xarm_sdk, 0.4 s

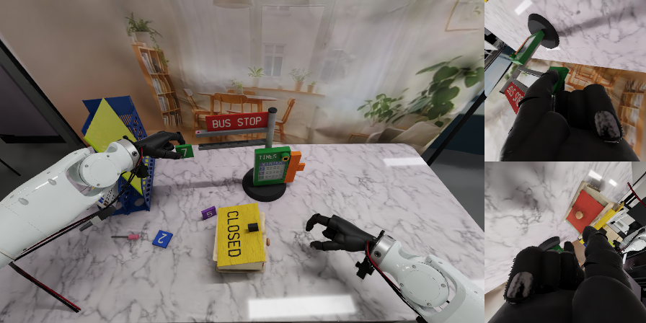R 339 -207 125, -3 97 -24, -98 2 17, 37, tips 13 -113 201, 16 -163 199, -3 -121 122, 12 -123 89, 27 -118 103. L 567 174 238, 11 -86 -51, 98 17 -8, 7, tips -3 132 209, -14 146 195, -22 118 121, -8 119 114, 8 117 107. Camera 90 -12 704, 68 0 -73, 0 -100 0
right.set_servo_cartesian([338.8, -207.4, 124.9, 144.3, 72.8, -125.4])
right.set_gripper_position(344)
right.move_thumb(12.8, -113.3, 200.8)
right.move_index(16.4, -162.8, 199.0)
right.move_middle(-2.7, -121.3, 121.6)
right.move_ring(12.2, -122.9, 88.8)
right.move_little(27.4, -118.5, 103.0)
left.set_servo_cartesian([567.5, 174.3, 238.3, -171.4, 59.3, 107.4])
left.set_gripper_position(64)
left.move_thumb(-3.4, 132.3, 209.5)
left.move_index(-14.3, 145.7, 195.1)
left.move_middle(-22.1, 118.1, 120.7)
left.move_ring(-7.9, 118.6, 113.9)
left.move_little(7.5, 116.6, 106.7)

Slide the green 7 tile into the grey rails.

right.set_servo_cartesian([338.9, -207.3, 124.9, 144.4, 72.7, -125.4])
right.set_gripper_position(373)
right.move_thumb(13.4, -113.7, 200.4)
right.move_index(16.7, -162.1, 198.7)
left.set_servo_cartesian([592.1, 167.6, 258.5, -172.2, 59.6, 100.9])
left.set_gripper_position(0)
left.move_thumb(-3.5, 132.3, 209.5)
left.move_index(-14.3, 145.8, 195.2)
left.move_middle(-22.1, 118.2, 120.6)
